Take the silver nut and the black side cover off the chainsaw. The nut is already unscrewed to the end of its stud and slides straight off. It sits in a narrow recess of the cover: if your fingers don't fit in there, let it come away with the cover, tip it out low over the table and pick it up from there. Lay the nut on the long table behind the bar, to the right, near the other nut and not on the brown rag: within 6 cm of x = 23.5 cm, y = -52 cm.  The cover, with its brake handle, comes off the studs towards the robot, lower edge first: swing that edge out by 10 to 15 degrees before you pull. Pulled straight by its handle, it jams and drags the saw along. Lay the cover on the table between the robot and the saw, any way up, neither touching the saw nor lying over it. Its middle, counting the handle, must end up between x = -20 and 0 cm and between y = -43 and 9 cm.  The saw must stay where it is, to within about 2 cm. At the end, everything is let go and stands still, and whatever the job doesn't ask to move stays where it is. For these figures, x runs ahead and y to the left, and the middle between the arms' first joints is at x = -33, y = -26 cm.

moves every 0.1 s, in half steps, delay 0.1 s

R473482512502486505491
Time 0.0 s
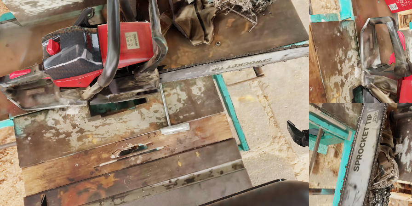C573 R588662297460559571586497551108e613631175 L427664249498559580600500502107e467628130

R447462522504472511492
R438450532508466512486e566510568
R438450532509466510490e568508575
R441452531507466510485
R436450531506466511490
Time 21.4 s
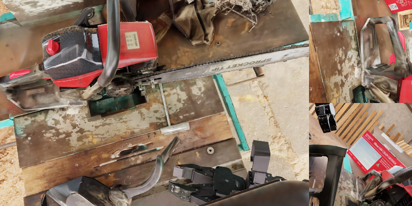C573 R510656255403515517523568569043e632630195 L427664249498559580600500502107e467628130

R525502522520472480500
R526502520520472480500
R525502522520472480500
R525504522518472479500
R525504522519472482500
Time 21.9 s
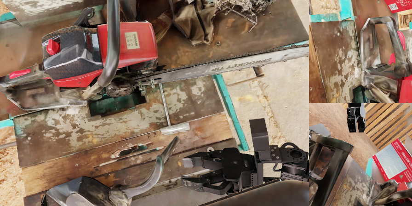C573 R516658258404529498515556582043e640629213 L427664249498559580600500502107e467628130

R525506522519472482500
R525510522518472479500
R525510524520472480500
R523510523520474480500
R523514521520476480500
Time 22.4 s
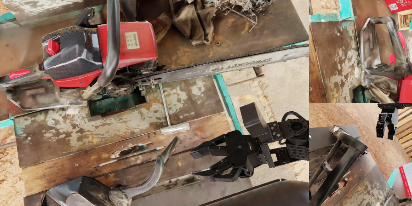C573 R522660261414546479501541591043e643624233 L427664249498559580600500502107e467628130

R523514521520478478500
R523516521522478475500
R520514520522478475500
R520512520523480477500
R520514520523480477500
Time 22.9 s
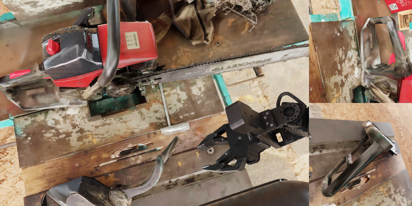C573 R528665265431567474489526596043e641621248 L427664249498559580600500502107e467628130

R521516518521480477500
R517516516521480477500
R517518516521478477500
R515516515521478477500
R517518516521480477500
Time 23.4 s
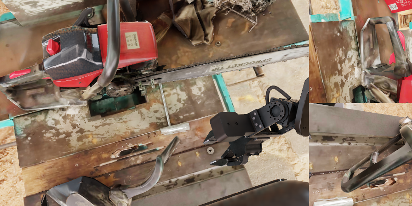C573 R534670269453585477476513596043e637618260 L427664249498559580600500502107e467628130

R514516513520480480500
R513514510517482481500
R511510509514486484500
R504504506508492492500
R504504506507494494500
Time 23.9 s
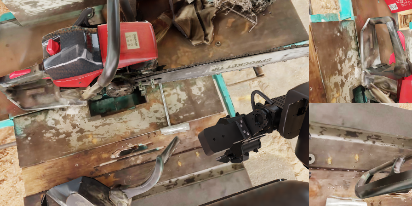C573 R538674272470594484464504593043e631615270 L427664249498559580600500502107e467628130

R506506507508494492500
R505506504506492492500
R505506504506492492500
R506506507508494492500
R506506507508494492500
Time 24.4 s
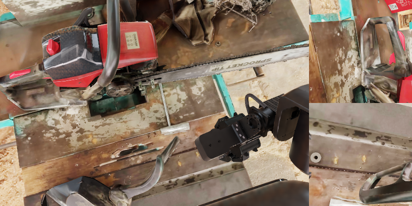C573 R540676274478597489458501591043e628613274 L427664249498559580600500502107e467628130

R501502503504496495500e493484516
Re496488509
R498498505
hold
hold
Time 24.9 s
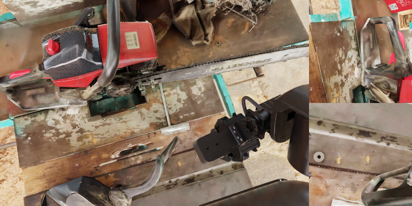C573 R541676274480598490457501590043e627611277 L427664249498559580600500502107e467628130

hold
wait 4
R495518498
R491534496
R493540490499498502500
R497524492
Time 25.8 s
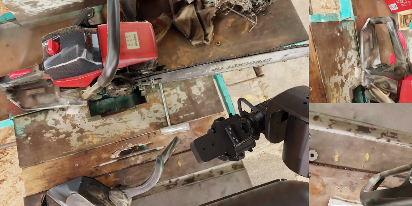C573 R539680274480597491457499590043e626613277 L427664249498559580600500502107e467628130

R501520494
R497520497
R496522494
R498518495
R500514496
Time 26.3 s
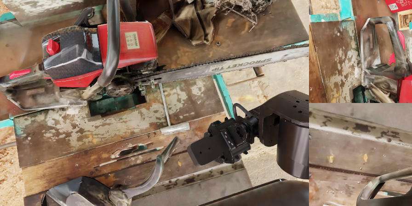C573 R538685273479597491456499590043e625615276 L427664249498559580600500502107e467628130

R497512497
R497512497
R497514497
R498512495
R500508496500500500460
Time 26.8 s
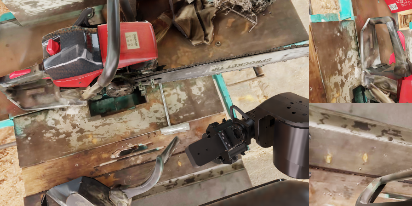C573 R537688273479597491456499590043e625616276 L427664249498559580600500502107e467628130

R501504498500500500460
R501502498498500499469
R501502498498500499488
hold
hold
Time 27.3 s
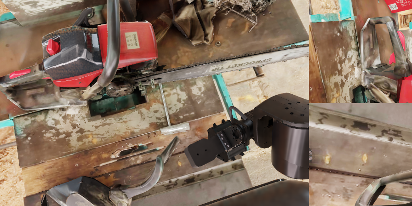C573 R537688273479597490456500590000e624617276 L427664249498559580600500502107e467628130

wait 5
R500500500500500500536
R500500500500500500536
R500500500500500500528
R500500500500500500510
hold
hold
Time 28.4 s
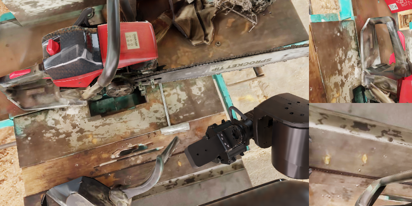C573 R537688273479597490456500590035e624616276 L427664249498559580600500502107e467628130

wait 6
R508470501501500498505
R515440505501500498505
R531442520
R543466527
R546480524
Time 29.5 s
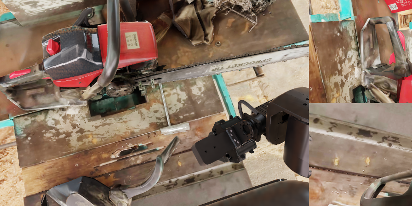C573 R541680274480597489455501589039e628611275 L427664249498559580600500502107e467628130

R536486518
R529488515
R526492511
R521492511
R516494509
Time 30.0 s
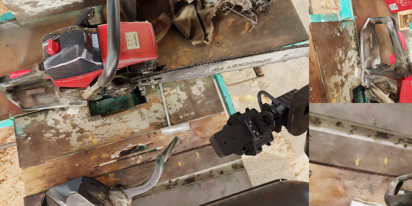C573 R549677277480597490456500590039e636604270 L427664249498559580600500502107e467628130

R514494508
R512496507
R512496507
R512496507
R512496507
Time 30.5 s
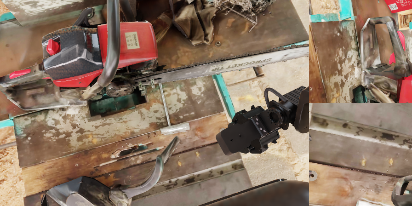C573 R552677278480597490456500590039e639601267 L427664249498559580600500502107e467628130

R508496508
R505498504
R503498503
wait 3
R488514523
R477528538
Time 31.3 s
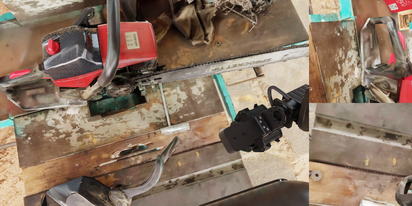C573 R552677280480598490456500590039e639601267 L427664249498559580600500502107e467628130

R475530537502502501500
R482524527
R488526512
R493528501
R496526494
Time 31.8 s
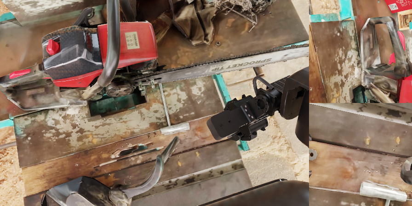C573 R548683287480598491457499590039e635605271 L427664249498559580600500502107e467628130

R495520496
R497516497
R497514497
R497514497
R497514497
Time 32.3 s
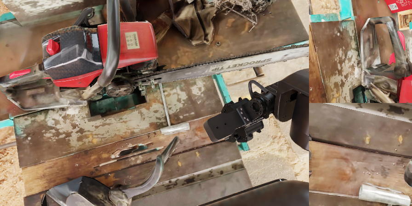C573 R547687286480598491457499590039e634607271 L427664249498559580600500502107e467628130

R497514497
R499512497
R499508497498500499461
R499504497500500500461
R499502497500500500473
